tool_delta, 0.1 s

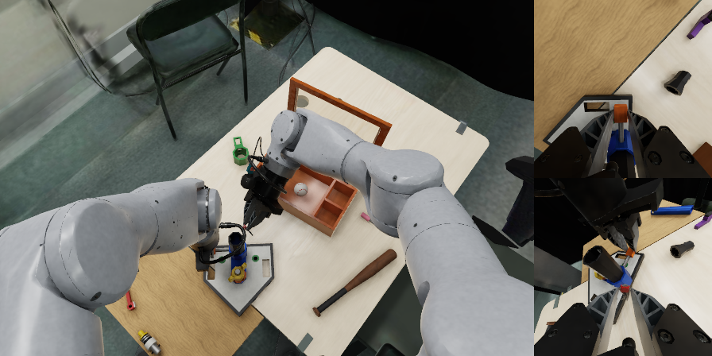R -46 828 320, -46 66 -60, -45 41 79, 16. L -132 858 267, -1 100 0, -4 0 100, 19. Camera 902, 0 88 47, 100 0 0

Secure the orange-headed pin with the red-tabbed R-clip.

R500500500500500500484 L494500500500500500496
